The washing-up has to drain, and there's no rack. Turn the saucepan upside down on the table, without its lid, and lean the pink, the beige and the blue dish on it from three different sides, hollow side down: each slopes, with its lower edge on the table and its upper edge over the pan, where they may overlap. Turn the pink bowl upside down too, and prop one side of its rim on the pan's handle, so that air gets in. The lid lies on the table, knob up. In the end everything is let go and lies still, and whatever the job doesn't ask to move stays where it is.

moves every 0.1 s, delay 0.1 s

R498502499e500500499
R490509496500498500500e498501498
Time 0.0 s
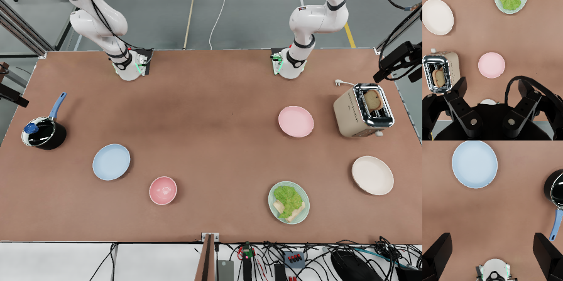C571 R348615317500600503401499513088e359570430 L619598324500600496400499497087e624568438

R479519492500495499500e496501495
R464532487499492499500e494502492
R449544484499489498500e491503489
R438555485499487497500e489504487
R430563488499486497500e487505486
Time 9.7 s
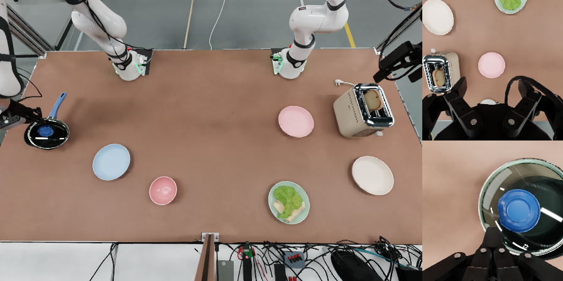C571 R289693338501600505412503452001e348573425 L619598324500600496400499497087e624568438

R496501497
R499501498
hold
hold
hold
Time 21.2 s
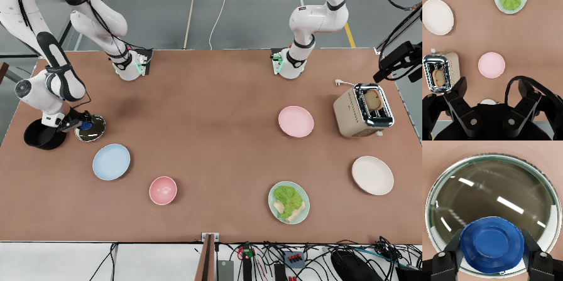C571 R321724347499600502415500447061e353573422 L619598324500600496400499497087e624568438

R499510492
R499508492
R499508492
R499507492
R499507492
R498507493
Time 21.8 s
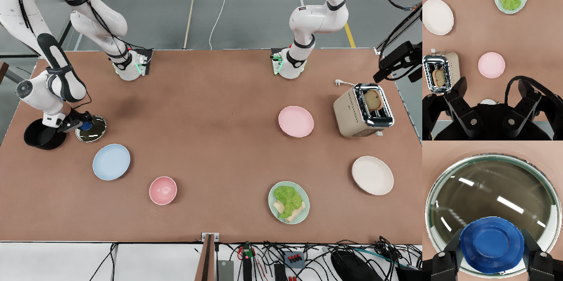C571 R322725347500600501415500447061e353574420 L619598324500600496400499497087e624568438

R497506495
R497503497
R497501497
R499499498
R500498499
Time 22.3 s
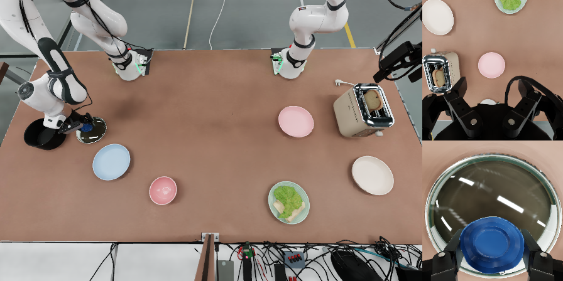C571 R321727345500600500415500447061e353575418 L619598324500600496400499497087e624568438

R501498501
R501498502
R501499502
R501499502
R501499502
R501499502
R501499502
R501499502
R501499502500499499527
R501499502500499499527
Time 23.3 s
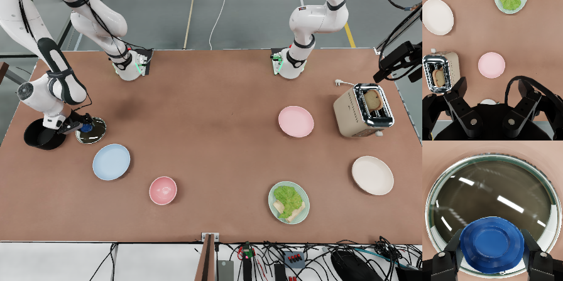C571 R321727345500600500415500447061e352575418 L619598324500600496400499497087e624568438

R501499502500500499527
R501499502500500500519
R501499502500500500506
R502499502
R502499502
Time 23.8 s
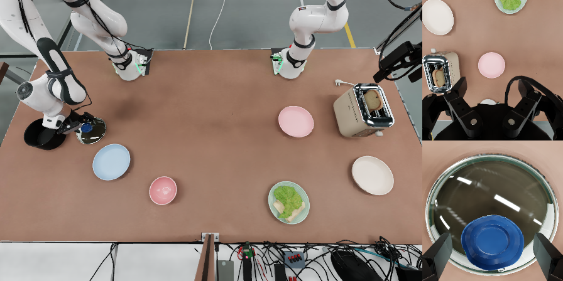C571 R321726345500600500415500447088e352575418 L619598324500600496400499497087e624568438

R501500502
R501500503
R500500502
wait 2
R499478500500500500493
R499457500500500500493
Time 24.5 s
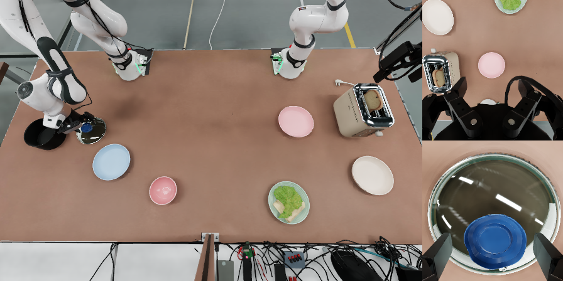C571 R321726345500600500415500447088e353574420 L619598324500600496400499497087e624568438

R487441500500500501486
R472433500500500502492
R457448501500500503486
R448467501500500503492
R446486500501499504492
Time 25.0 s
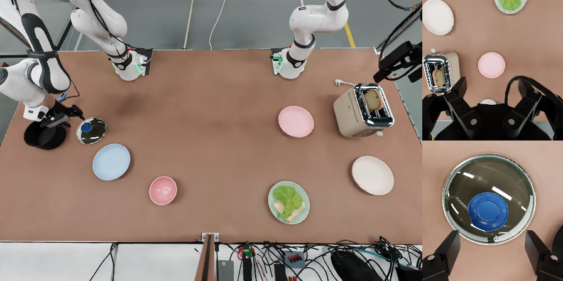C571 R317707346502600498415501447070e353570433 L619598324500600496400499497087e624568438

R444499498502499504492
R443504496503499503493
R444507494503499503494
R455509493504499503500
R461510491503500502493
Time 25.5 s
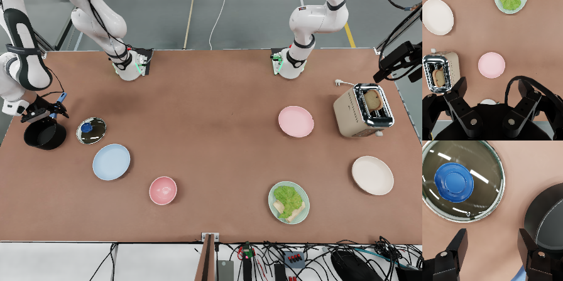C571 R300703347501600497415499447058e350570434 L619598324500600496400499497087e624568438

R467511491503500501493
R469510491502500501493
R471509491
R474509491
R477509491502501500500
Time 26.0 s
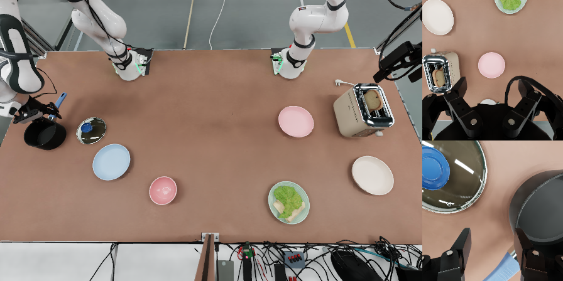C571 R291704347500600498415499447051e348571429 L619598324500600496400499497087e624568438

R479509492
R479508492
R479508492
R480508492
R483508492
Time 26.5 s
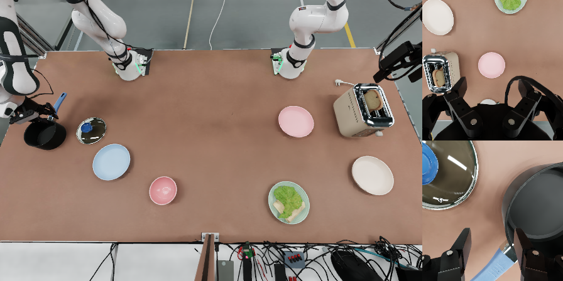C571 R287704347500600499415499447051e347572427 L619598324500600496400499497087e624568438

R487508492
R489508492
R490508492
R491508493
R493507495
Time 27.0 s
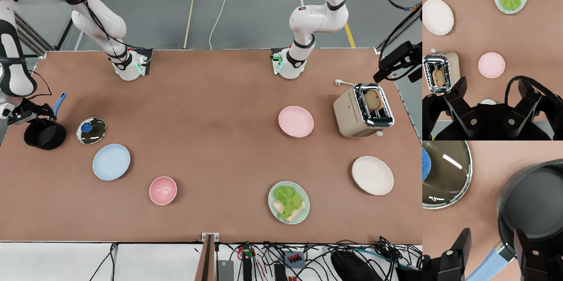C571 R284705346500600499415499448051e346573425 L619598324500600496400499497087e624568438

R497504497
R500501498
R503498500
R503497501
R502497502
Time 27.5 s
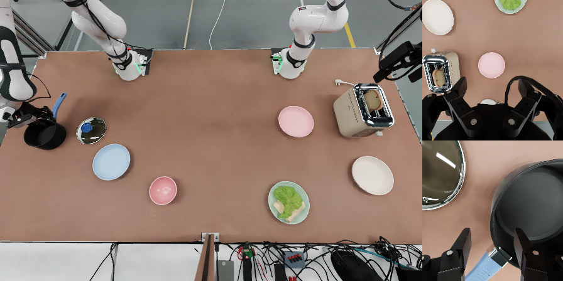C571 R283707344499600501415500447051e345574421 L619598324500600496400499497087e624568438

R502497502
R502497502
R502497502
R503497502
R503497502
R502498502
R502499502
R502501502
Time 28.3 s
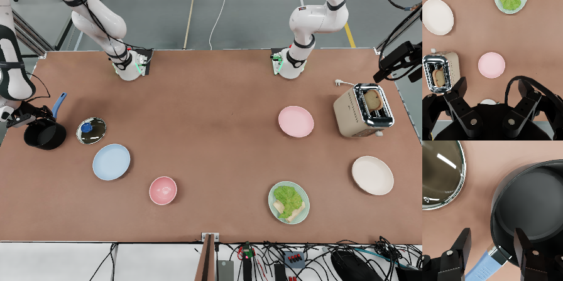C571 R283706344500600500415500447051e345574422 L619598324500600496400499497087e624568438

R502501502
hold
hold
hold
hold
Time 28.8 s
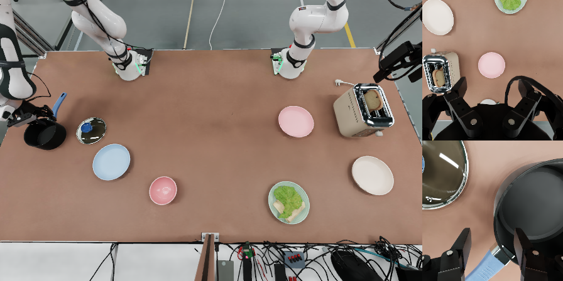C571 R284706345500600500415500447051e346574422 L619598324500600496400499497087e624568438

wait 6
R498516499500501500500
R498531499
R498532499
R497537498
R496537497
R496534497
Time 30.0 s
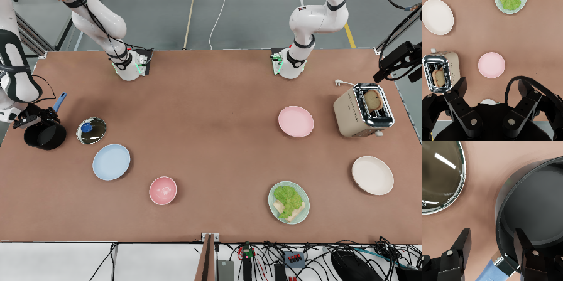C571 R284713346500600500414500449051e345575419 L619598324500600496400499497087e624568438

R496530497
R496525498
R496521498
R495517498
R495516497
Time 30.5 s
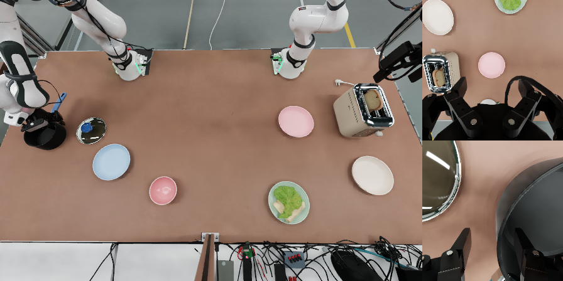C571 R284720345499600500414500449051e344578414 L619598324500600496400499497087e624568438

R496513497
R496511497
R496510497
R496509497
R496509497
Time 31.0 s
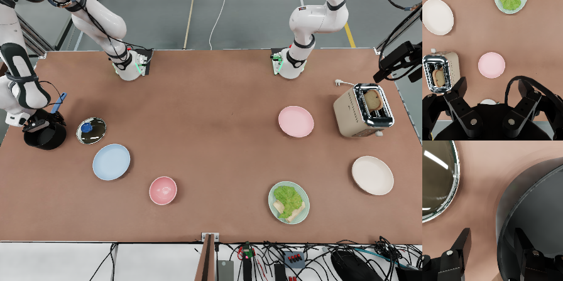C571 R284722345499600500414500449051e343579413 L619598324500600496400499497087e624568438

R496508497
R496506497500500500460
R496503497500500500460
R498500497500500500460
R499499498500500500470
